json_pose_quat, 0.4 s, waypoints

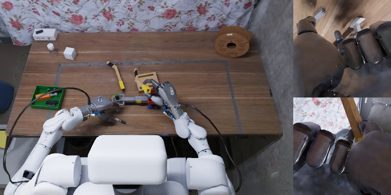R 457 -19 267, 44 89 -14, -67 23 -70, 12, tips -49 -153 231, -48 -175 232, -23 -145 131, -4 -146 130, 13 -153 123. L 413 139 43, -3 -26 -96, 94 -34 7, 45, tips -64 146 219, -64 201 218, -29 158 121, -10 158 117, 5 162 110. Camera -166 -42 1252, 50 1 -87, 1 -100 0
{"right": {"position": [0.457, -0.019, 0.267], "rotation": [0.649, -0.613, 0.438, 0.104], "gripper": 0.012, "thumb": [-0.049, -0.153, 0.231], "index": [-0.048, -0.175, 0.232], "middle": [-0.023, -0.145, 0.131], "ring": [-0.004, -0.146, 0.130], "little": [0.013, -0.153, 0.123]}, "left": {"position": [0.413, 0.139, 0.043], "rotation": [0.101, 0.814, 0.565, -0.088], "gripper": 0.045, "thumb": [-0.064, 0.146, 0.219], "index": [-0.064, 0.201, 0.218], "middle": [-0.029, 0.158, 0.121], "ring": [-0.010, 0.158, 0.117], "little": [0.005, 0.162, 0.110]}}

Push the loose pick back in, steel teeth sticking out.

{"right": {"position": [0.456, -0.019, 0.267], "rotation": [0.649, -0.613, 0.439, 0.103], "gripper": 0.000}, "left": {"position": [0.405, 0.130, 0.009], "rotation": [0.101, 0.793, 0.595, -0.086], "gripper": 0.022, "thumb": [-0.058, 0.157, 0.217], "index": [-0.059, 0.189, 0.216]}}
